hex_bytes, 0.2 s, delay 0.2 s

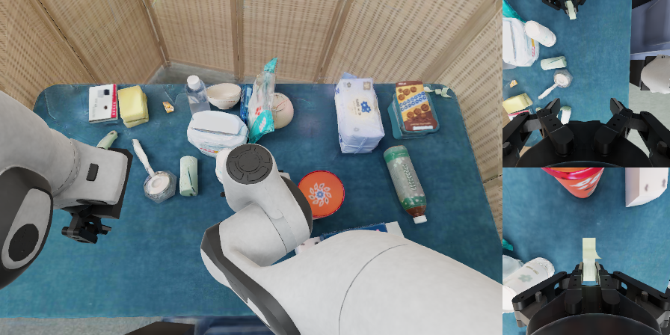R -1 728 171, -1 100 2, 9 2 -100, 18. L -244 517 135, -1 100 4, -8 4 -100, 85. Camera 830, 1 93 37, 100 -1 0

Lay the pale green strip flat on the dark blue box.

8F989977F8008047B7FFF800800800800800800005
